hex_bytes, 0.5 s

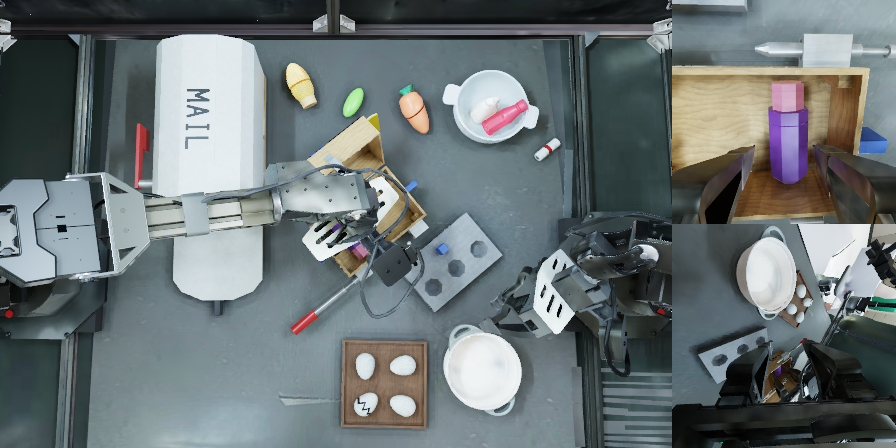R 227 710 -50, -53 73 -43, -55 -68 -49, 44. L 24 812 84, 0 99 -11, -77 -7 -63, 45. Camera 851, 1 99 11, 100 -1 0

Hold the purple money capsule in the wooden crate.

7FA8117FC7F97FE7F947B7ED7FF83B8008008003EC
